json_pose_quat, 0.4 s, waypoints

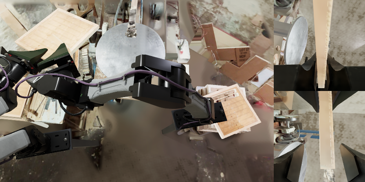R 287 155 148, 93 31 -20, 22 -3 97, 73. L 308 231 149, 80 -56 -21, 23 -3 97, 15. Camera -65 -43 716, 29 -5 -96, -18 -98 0
{"right": {"position": [0.287, 0.155, 0.148], "rotation": [0.343, 0.483, 0.607, 0.530], "gripper": 0.073}, "left": {"position": [0.308, 0.231, 0.149], "rotation": [0.573, 0.669, 0.396, 0.261], "gripper": 0.015}}

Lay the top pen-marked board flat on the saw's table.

{"right": {"rotation": [0.342, 0.483, 0.608, 0.530], "gripper": 0.000}, "left": {"position": [0.309, 0.232, 0.149], "rotation": [0.572, 0.669, 0.396, 0.262], "gripper": 0.000}}
